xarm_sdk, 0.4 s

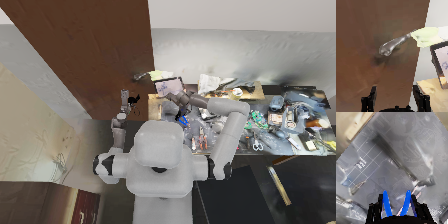R 424 -109 57, 3 2 -100, 69 -72 0, 51. L 567 236 108, 94 -14 -31, -15 -99 0, 70. Camera -164 -32 1217, 48 1 -88, 3 -100 0
right.set_servo_cartesian([424.0, -108.9, 56.5, 179.9, -2.0, 43.5])
right.set_gripper_position(621)
left.set_servo_cartesian([567.3, 235.8, 107.6, 179.7, -72.2, -8.2])
left.set_gripper_position(850)

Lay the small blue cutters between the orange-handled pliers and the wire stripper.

right.set_servo_cartesian([377.4, -161.9, 62.8, 178.4, -9.1, 73.4])
right.set_gripper_position(127)
